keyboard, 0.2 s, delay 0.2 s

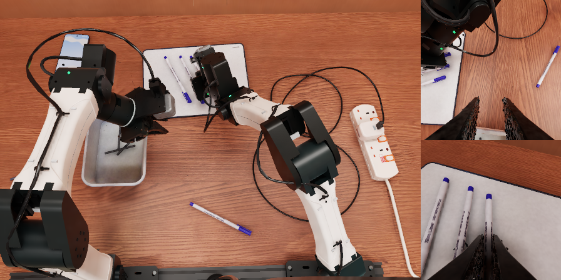R -29 884 537, -36 60 72, 89 0 45, 8. L -105 725 310, 64 76 5, 9 -1 -100, 24. Camera 905, 0 93 35, 100 0 0

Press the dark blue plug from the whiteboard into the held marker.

R> r1 x6
